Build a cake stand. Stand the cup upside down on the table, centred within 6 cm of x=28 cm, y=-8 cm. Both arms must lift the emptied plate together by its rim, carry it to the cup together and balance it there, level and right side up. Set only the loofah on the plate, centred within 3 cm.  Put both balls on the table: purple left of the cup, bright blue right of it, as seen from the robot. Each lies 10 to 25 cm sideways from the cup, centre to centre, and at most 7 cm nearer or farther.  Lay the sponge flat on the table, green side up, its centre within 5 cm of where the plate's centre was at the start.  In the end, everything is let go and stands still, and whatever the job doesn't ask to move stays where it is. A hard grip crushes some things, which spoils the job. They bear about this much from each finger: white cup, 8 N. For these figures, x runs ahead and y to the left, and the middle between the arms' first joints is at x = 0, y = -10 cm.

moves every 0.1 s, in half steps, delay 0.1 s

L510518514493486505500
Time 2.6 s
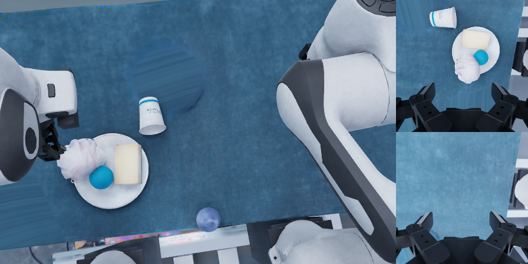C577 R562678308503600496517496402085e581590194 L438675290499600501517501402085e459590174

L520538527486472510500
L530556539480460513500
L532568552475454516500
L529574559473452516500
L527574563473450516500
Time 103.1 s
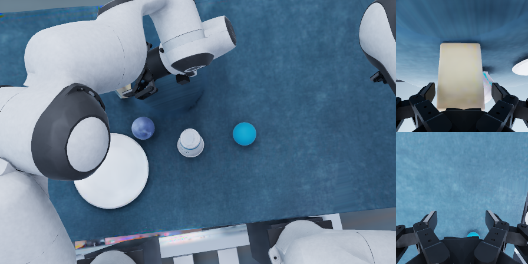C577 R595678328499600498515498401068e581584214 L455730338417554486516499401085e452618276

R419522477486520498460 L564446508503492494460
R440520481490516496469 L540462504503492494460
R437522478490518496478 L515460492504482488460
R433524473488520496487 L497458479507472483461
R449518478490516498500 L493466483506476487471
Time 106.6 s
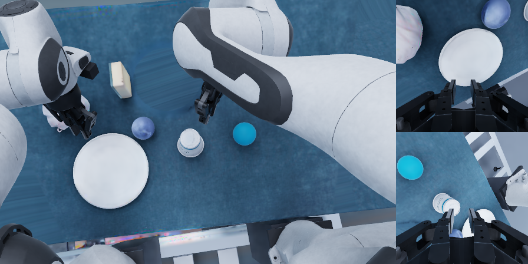C577 R510696302484587453454451426024e568583239 L437711295509591459592476467024e452584226

R438524494490518496500 L465516462512476488500
R430528493490520496500 L466518460512472486500
R422536492488524496500 L463526454515466482500
R419544489489524494500 L457530449515464480500
R422556492487524494500 L455536448513462480500
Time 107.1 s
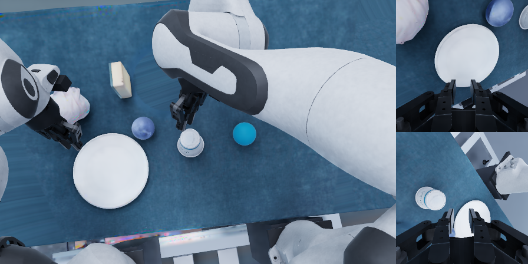C577 R499699299479583448448446434024e565584244 L432713289525591466593468482024e454583221

R428562493486524496500 L457540449513462482500
R436570496486526496500 L461546453513462482500
R441574499486526496500 L465550454513462480500
R449584500486526496500 L466556456511462480500
R455590501486526496500 L466562458511462480500
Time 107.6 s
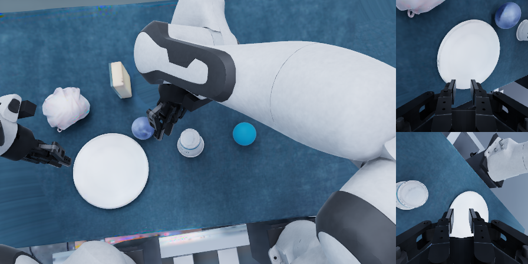C577 R485708295473577443439440448024e560588254 L425718279545588481589455503024e451583219

R463592502486524496500 L467564462509464479500
R469586503488522496500 L470562469507468481500
R473574506490518496500 L475556476507474483500
R480550509494514497500 L482544487504484488500
R482540509496512497500 L485538490503486492500
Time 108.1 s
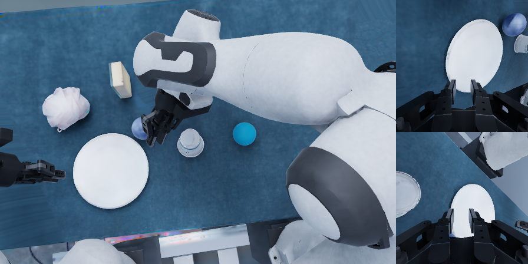C577 R479724293466571439432436464024e554594266 L420726271559581499579442520024e441584221

R484534510498510498500 L487534492503488494500
R485532508500510498500 L485532492505488495500
R487532506501510496500 L485532490503490494500
R489530504501508496500 L485530490503490494500
R489528504501508496500 L487530490503492494500
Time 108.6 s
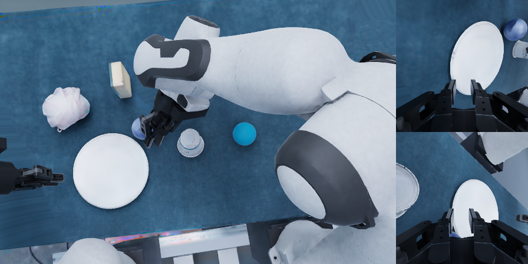C577 R477729293463569438431435469024e552598270 L418729269562578505575438525024e437585222

R489526506500508498500 L487530492503492496500
R489526506500508498500 L487530492503492496500
R493522507500506498500 L489528494503494496500
R495518507503506496500 L490524496
R495514507503504496500 L490522498
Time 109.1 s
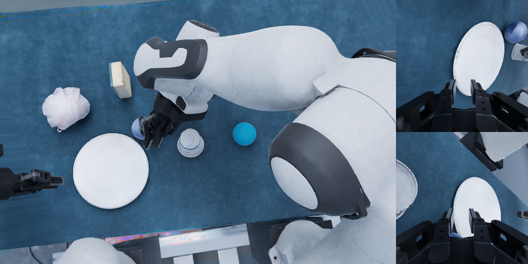C577 R476732293461568438430435472024e551600272 L417731268564576509572436527024e434586222

R497510508505504497500 L490518500
R497508508 L490518500
R497506508 L492514501
R497506504 L493510503
R500504502 L495506503
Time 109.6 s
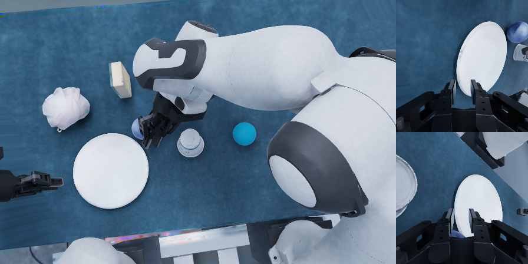C577 R475734294461569439429435472024e551600273 L417733267565576510571436528024e431586223

R502504500 L497502504
R504502501
R506502501
R506500499
R506500499
